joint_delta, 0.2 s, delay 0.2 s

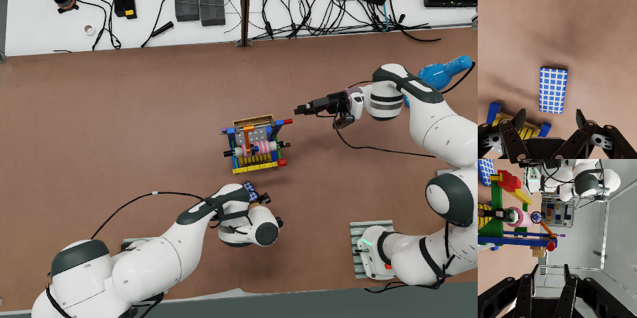R joints 14 25 -5 -115 93 89 126, 532 -168 289, -13 99 2, -6 -3 100, 46. L joints -60 12 -11 -129 27 139 56, 206 26 118, 22 6 -97, -50 87 -5, 88. Camera 237 72 1203, 14 -1 -99, -7 -100 0

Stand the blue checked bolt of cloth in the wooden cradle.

R502495499497498505503499 L487576504545545492503501
